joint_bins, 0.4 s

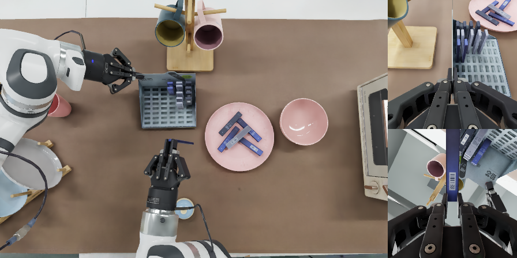R joints 47 15 16 -121 -100 106 -78, 478 58 193, 98 -13 -13, 4 85 -53, 18. L joints -1 29 -12 -91 -52 117 108, 683 157 130, 1 -77 -63, -100 -1 0, 3. Camera 439 -1 854, 12 0 -99, -1 -100 0

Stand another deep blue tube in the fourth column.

125 137 117 139 94 136 185 0 128 128 128 128 128 128 128 0
